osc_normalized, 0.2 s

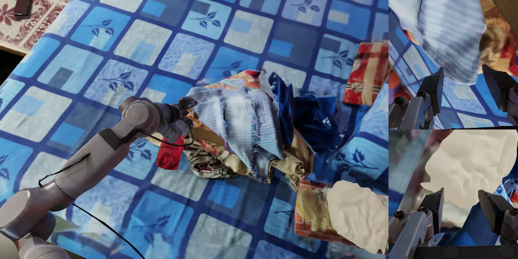R 417 -419 146, 58 26 -77, 61 49 62, 41. L 655 261 162, 68 -20 -71, -57 46 -68, 43. Camera 147 72 1076, 42 15 -89, 33 -94 0

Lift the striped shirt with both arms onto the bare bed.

[0.075, 0.168, 0.212, 0.022, 0.008, 0.065, 0.16, 0.014, -0.010, -0.013, 0.000, 0.000, 0.000, 0.16]
